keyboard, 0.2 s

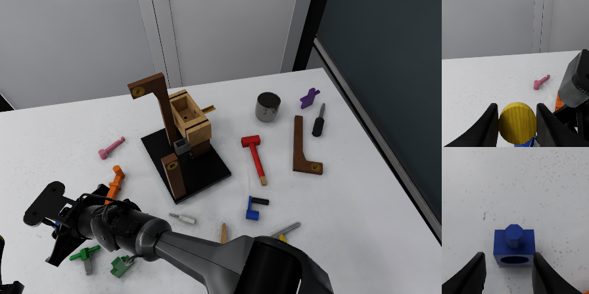R -324 555 203, -71 65 26, 35 0 94, 34. L -364 425 113, -10 21 97, 99 2 10, 30. Camera 646, 0 81 58, 100 0 0

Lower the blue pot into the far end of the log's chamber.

R> a1 w1 x1 L> x30
